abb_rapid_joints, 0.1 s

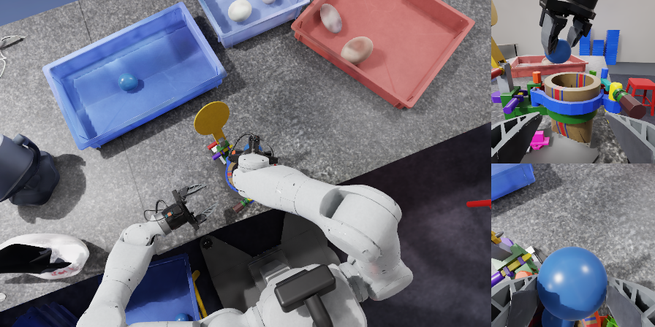R joints 64 -102 -63 -108 -134 -3 -38, 443 -66 243, 45 -23 -86, -48 -88 -1, 56. L joints 157 28 -115 -97 -85 -40 -46, 382 121 198, 16 -97 -17, -99 -16 -1, 65. Camera 191 77 1257, 22 -10 -97, -41 -91 0
T_ROB_R: MoveAbsJ [64.5,-102.3,-62.6,-107.9,-133.6,-3.1,-37.5], vmax, fine, tool0;
T_ROB_R: g_MoveTo 55.6;
T_ROB_L: MoveAbsJ [156.8,27.8,-114.6,-97.3,-85.3,-40.2,-46.2], vmax, fine, tool0;
T_ROB_L: g_MoveTo 64.5;

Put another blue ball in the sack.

T_ROB_R: MoveAbsJ [66.5,-104.2,-57.8,-109.5,-130.2,-5.8,-39.1], vmax, fine, tool0;
T_ROB_R: g_MoveTo 14.3;
T_ROB_L: g_MoveTo 64.1;
